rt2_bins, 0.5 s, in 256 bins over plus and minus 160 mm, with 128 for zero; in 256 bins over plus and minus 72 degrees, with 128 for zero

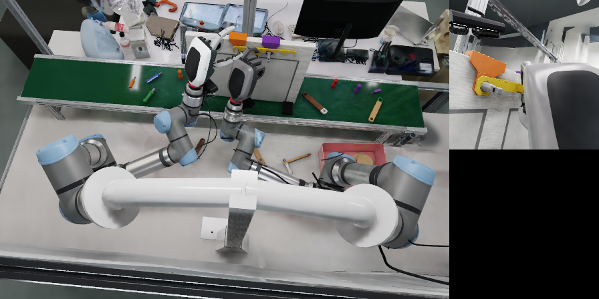R 679 -43 594, 98 -21 1, -1 2 100, 15, tips -36 113 197, -34 144 198, -24 122 123, -46 121 109, -64 115 91. L 574 44 761, 18 -94 28, 25 32 92, 91, tips 36 78 204, 29 183 204, 26 121 119, 47 120 105, 66 113 87. Camera -203 24 1623, 40 3 -92, 8 -100 0

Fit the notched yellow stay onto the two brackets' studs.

0 128 128 128 128 129 128 154 129 123 131 128 134 131 128 128 128 128 128 128 128 128 128 128 128 128 128 128 128 1 128 128 128 128 128 128 128 128 128 128 128 128 128 128 128
